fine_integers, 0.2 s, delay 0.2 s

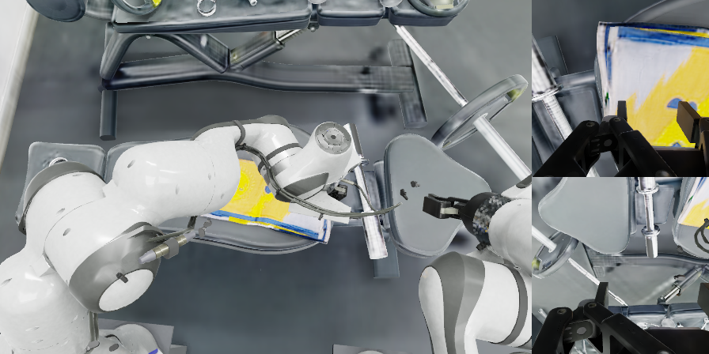R 347 -353 401, 49 0 -87, -4 100 -2, 88. L 425 -121 116, 0 -2 -100, 11 99 -2, 55. Camera 72 -17 1126, 37 2 -93, 10 -99 1
34686,-35332,40096,-530,26342,-117,8816,42479,-12051,11573,1770,31334,-324,5493

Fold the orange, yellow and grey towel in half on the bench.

34686,-35332,40097,-531,26342,-118,8880,43881,-16070,7045,1535,31367,-19,5511
